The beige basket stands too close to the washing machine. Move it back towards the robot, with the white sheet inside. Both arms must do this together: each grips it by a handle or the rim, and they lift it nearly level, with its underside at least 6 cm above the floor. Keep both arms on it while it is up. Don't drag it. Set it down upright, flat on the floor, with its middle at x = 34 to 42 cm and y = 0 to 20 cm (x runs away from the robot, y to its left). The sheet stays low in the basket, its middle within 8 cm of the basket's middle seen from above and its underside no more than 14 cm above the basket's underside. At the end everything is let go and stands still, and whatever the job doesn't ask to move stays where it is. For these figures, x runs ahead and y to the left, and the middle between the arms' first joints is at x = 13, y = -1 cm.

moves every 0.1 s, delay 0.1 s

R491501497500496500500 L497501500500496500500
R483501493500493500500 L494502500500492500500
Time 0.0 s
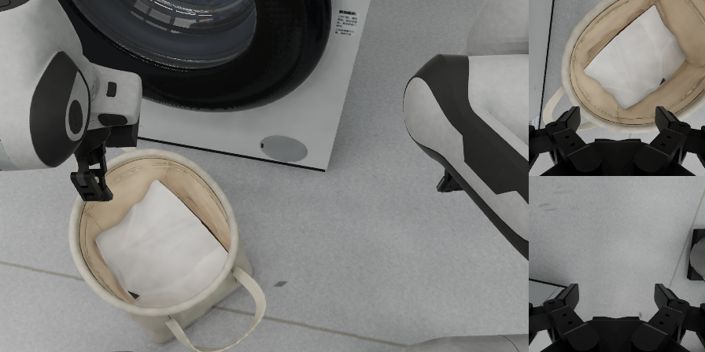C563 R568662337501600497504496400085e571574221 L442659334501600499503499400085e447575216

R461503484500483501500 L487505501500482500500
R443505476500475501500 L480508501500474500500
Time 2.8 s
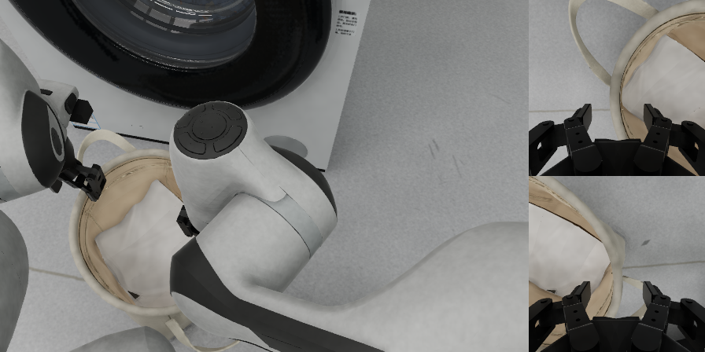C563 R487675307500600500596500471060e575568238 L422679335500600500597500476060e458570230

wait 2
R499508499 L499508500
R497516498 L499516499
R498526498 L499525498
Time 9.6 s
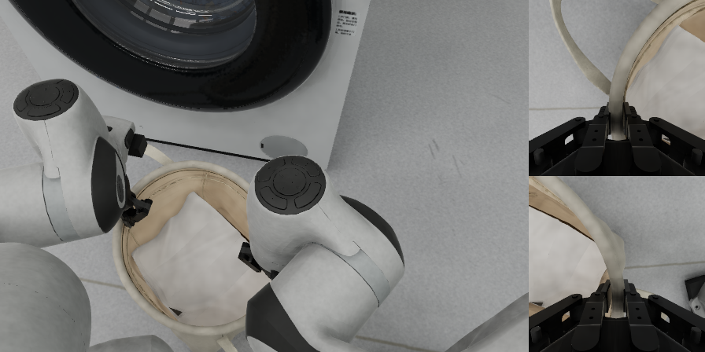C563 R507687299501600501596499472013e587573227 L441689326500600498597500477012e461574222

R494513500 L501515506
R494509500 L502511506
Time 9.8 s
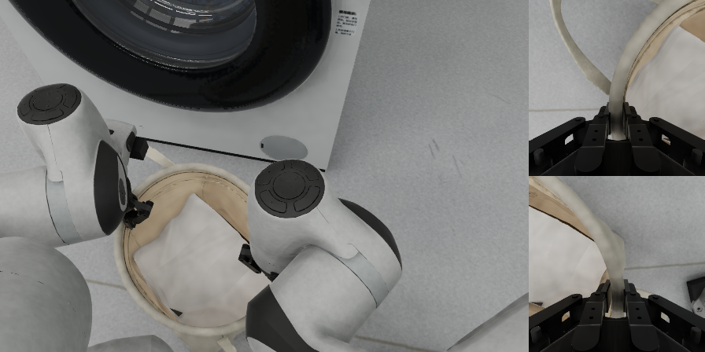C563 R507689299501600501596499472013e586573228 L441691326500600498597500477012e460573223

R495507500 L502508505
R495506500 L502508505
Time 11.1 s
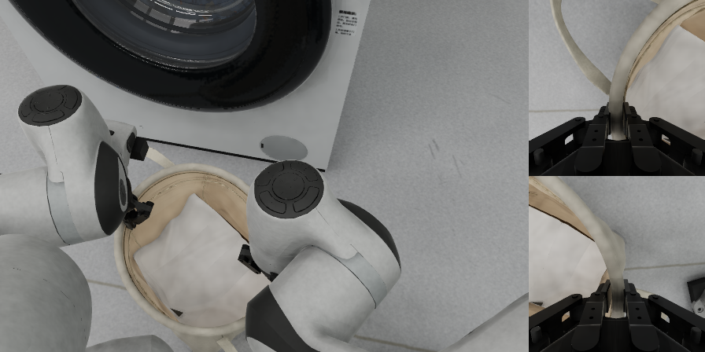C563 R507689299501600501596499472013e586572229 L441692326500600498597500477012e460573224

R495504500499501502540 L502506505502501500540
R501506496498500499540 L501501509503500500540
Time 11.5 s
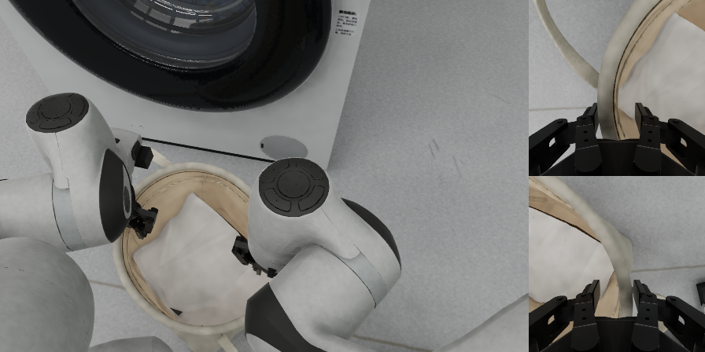C563 R504688301497600503595504470043e586572229 L442694324500600496597499475045e460573224

R505466491497499497537 L497453515504499500535
R508451490496499496529 L497437514504499500525
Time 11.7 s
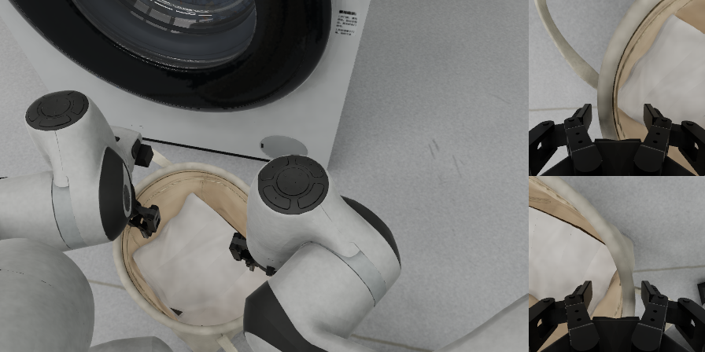C563 R504687302497600503595504470056e586573228 L442693324500600496597499475059e460573223

R510449490497499496520 L495435513505499500516
R512454491497499496512 L492439512505498501507
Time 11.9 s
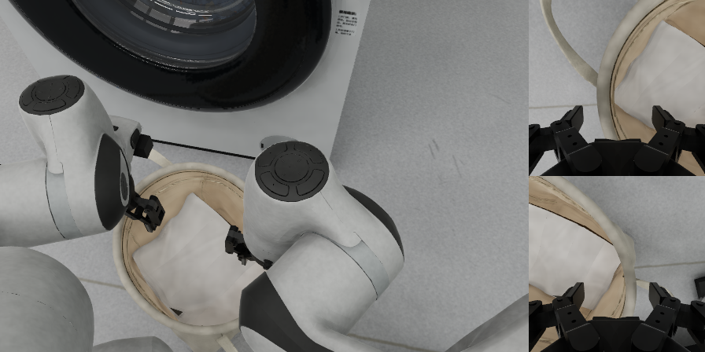C563 R503679301496600502595505470078e589574225 L443685325501600496597498474081e461575219

R514472492498499495500 L490457509504498501500
R515488492498498494500 L489473508503498501500
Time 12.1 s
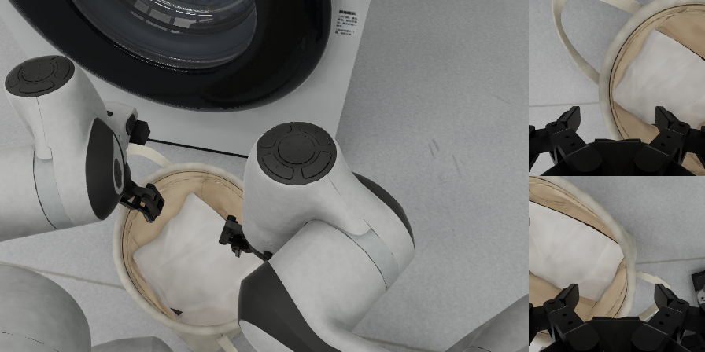C563 R502671301494600502595506469085e591577222 L444678326501600498597498474085e462578214

R515500493497498493500 L488484507
R515504493497498493500 L488488507
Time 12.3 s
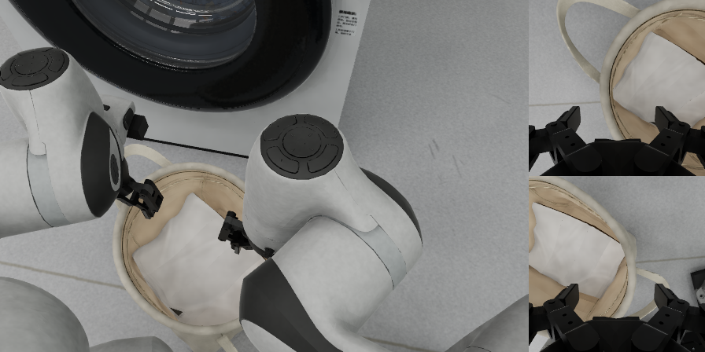C563 R502668301494600503595507469085e592578221 L444675326501600498597499474085e462579212

R515505493497498493500 L488489508
R515505494497498493500 L488489508
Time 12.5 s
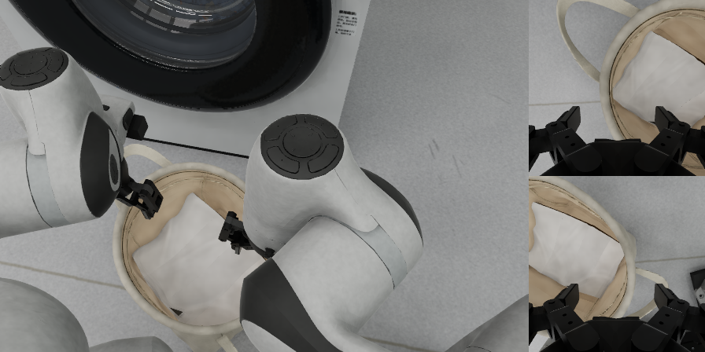C563 R502668301494600503595506470085e593578221 L444675325501600498597499474085e462579212

R512504495497498494500 L490490508
R508502497498499496500 L493492506
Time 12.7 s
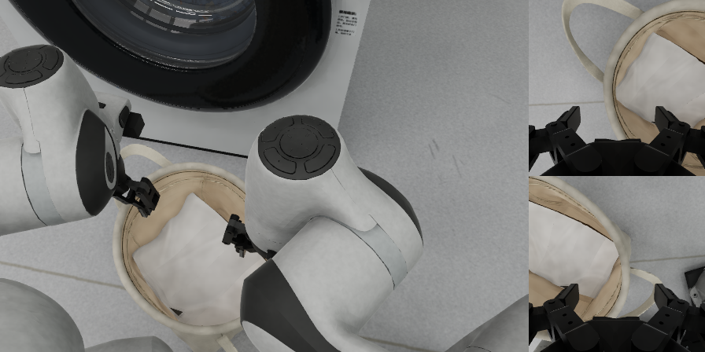C563 R504669300497600501595503470085e593578221 L443674326501600499597499475085e462579212

R504501498 L496496504
L499499502
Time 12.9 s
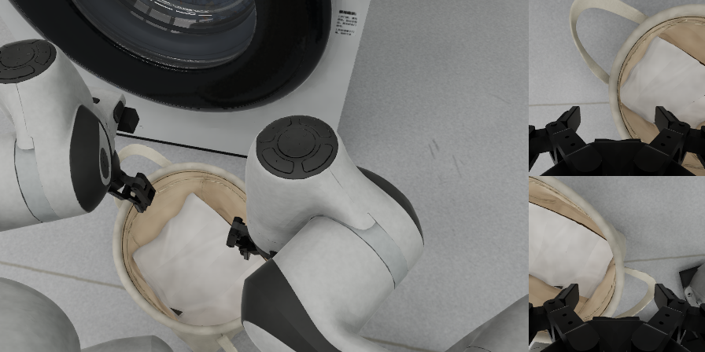C563 R506670299499600500596501471085e593578221 L441672327500600500597500476085e462579212

hold
L501502500
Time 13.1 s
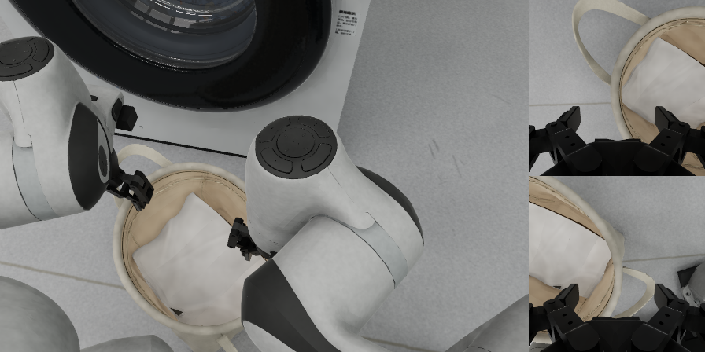C563 R506670299500600500596500471085e593578221 L441672328500600500597500476085e462579213

hold
hold
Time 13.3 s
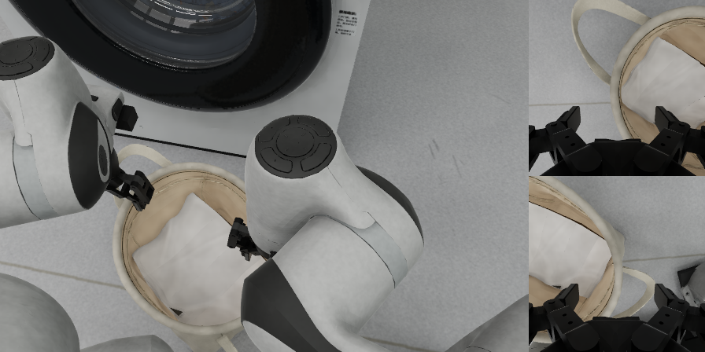C563 R506669299500600500596500471085e593578221 L441672328500600500597500476085e462578213

hold
hold
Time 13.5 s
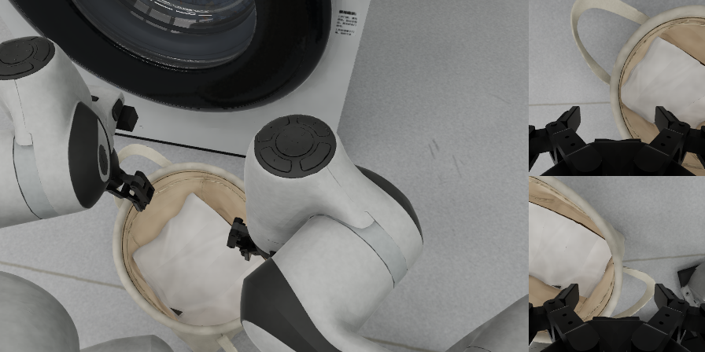C563 R506670299500600500596500471085e592578221 L441673328500600500597500476085e462578213

hold
hold
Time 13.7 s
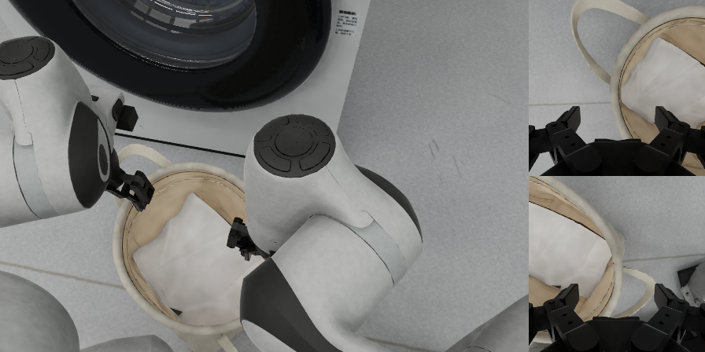C563 R506670299500600500596500471085e592577221 L441673328500600500597500476085e462578213

hold
hold
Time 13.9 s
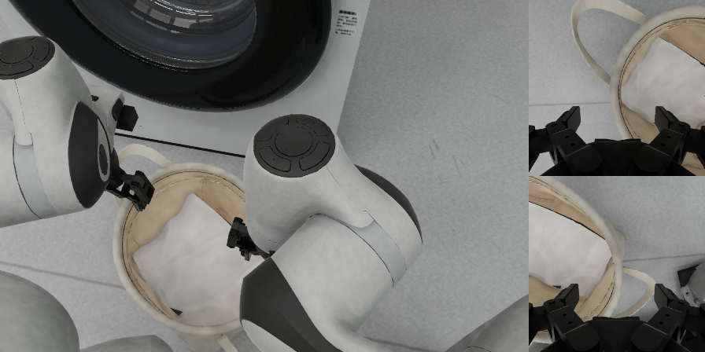C563 R506670299500600500596500471085e592577221 L441673328500600500597500476085e462578213

hold
hold
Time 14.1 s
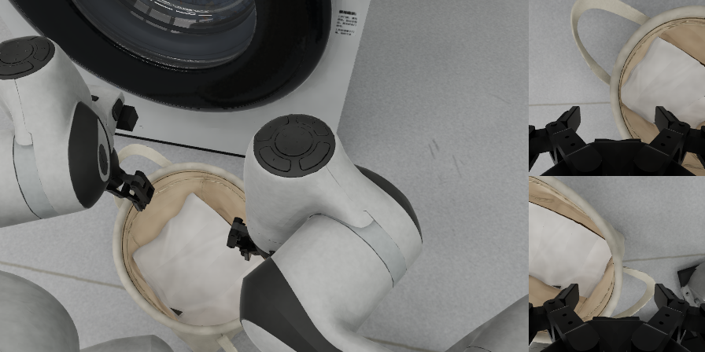C563 R506670299500600500596500471085e592577221 L441673328500600500597500476085e462578213

hold
hold
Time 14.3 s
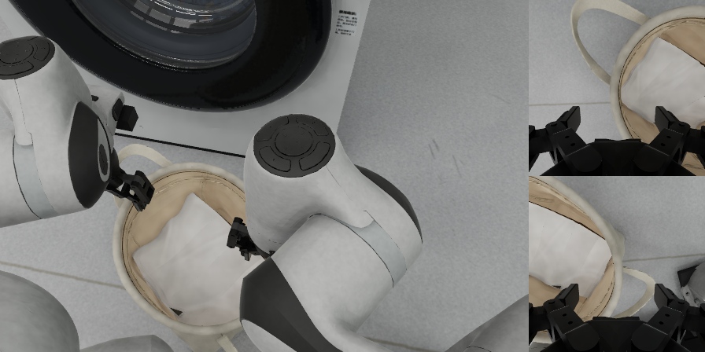C563 R506670299500600500596500471085e592577221 L441673328500600500597500476085e462578213

hold
hold
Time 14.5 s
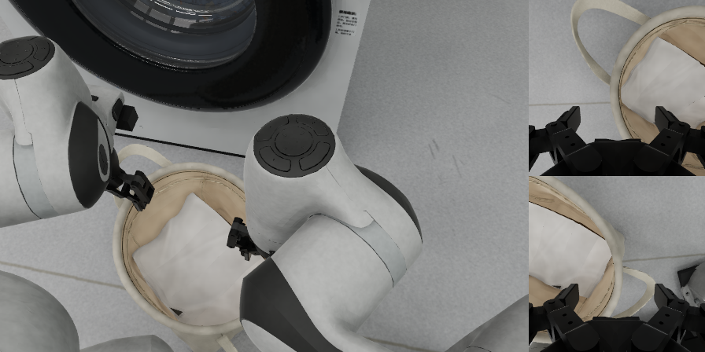C563 R506670299500600500596500471085e592577221 L441673328500600500597500476085e462578213

done
